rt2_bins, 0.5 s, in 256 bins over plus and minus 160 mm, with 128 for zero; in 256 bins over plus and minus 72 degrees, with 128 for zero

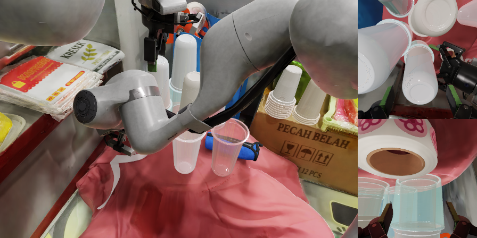R 604 90 54, 67 -33 -67, 44 90 0, 87. L 626 69 235, 0 0 -100, -98 21 0, 87. Camera -72 22 668, 73 -2 -68, 0 -100 3

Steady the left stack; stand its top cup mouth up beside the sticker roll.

0 128 128 128 128 128 128 4 128 128 128 128 128 128 0
